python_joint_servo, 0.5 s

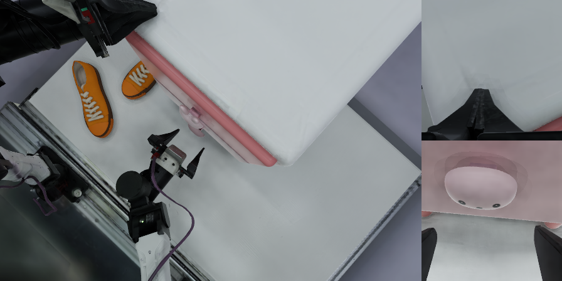R joints 61 108 68 21 54 14, 355 57 172, 97 9 -21, 10 -99 4, 80. L joints -9 101 137 -44 14 4, 457 192 508, 90 -40 -15, -41 -91 -2, 0. Camera 364 -12 870, 4 4 -100, 68 -74 0
right.servo_j([1.060, 1.888, 1.189, 0.360, 0.940, 0.239])
right.gripper.move(0.080)
left.servo_j([-0.164, 1.761, 2.386, -0.771, 0.252, 0.066])
left.gripper.move(0.000)

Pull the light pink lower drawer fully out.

right.servo_j([1.025, 1.933, 1.293, 0.298, 0.923, 0.259])
right.gripper.move(0.081)
left.servo_j([-0.161, 1.780, 2.366, -0.822, 0.248, 0.061])
